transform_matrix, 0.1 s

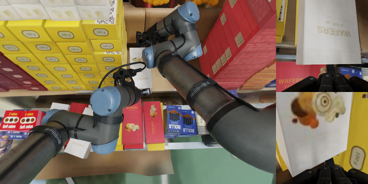R 789 -19 141, 19 59 -78, 0 80 60, 1. L 538 -29 124, 42 -37 -83, 0 -91 40, 0. Camera 274 2 751, 39 -2 -92, -3 -100 1
right matrix: -0.981 0.004 0.194 0.789 0.120 0.799 0.590 -0.019 -0.152 0.602 -0.784 0.141; gripper: 0.001
left matrix: 0.906 0.000 0.424 0.538 0.171 -0.915 -0.365 -0.029 0.388 0.404 -0.829 0.124; gripper: 0.000

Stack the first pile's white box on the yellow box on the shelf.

right matrix: -0.982 0.006 0.187 0.800 0.117 0.798 0.591 -0.019 -0.146 0.603 -0.785 0.133; gripper: 0.000
left matrix: 0.898 -0.008 0.441 0.552 0.171 -0.915 -0.366 -0.028 0.406 0.404 -0.819 0.121
